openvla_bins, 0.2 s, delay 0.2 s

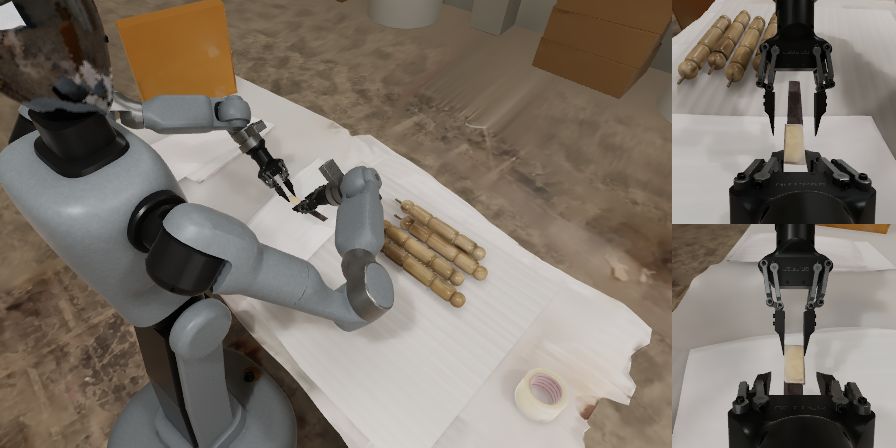R -109 -63 1355, -58 11 81, 61 -59 52, 55. L -140 -85 1369, 56 80 24, -61 59 -53, 26. Camera 1077, -1 -66 -75

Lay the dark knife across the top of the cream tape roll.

128 128 128 128 128 128 0 128 128 128 128 128 128 0
